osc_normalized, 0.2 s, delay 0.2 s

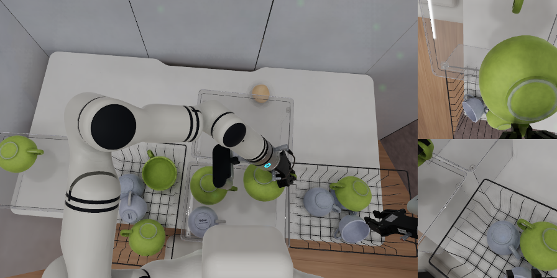R 182 -360 205, 20 33 -92, 58 -80 -16, 27. L 263 -133 254, -8 -58 -81, 98 10 -17, 11. Camera 104 59 1032, 29 3 -96, 9 -100 0

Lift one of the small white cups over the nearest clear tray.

[-0.021, -0.060, -0.051, -0.100, 0.064, -0.048, 0.11, -0.060, -0.010, -0.036, 0.076, -0.078, -0.122, 1.00]
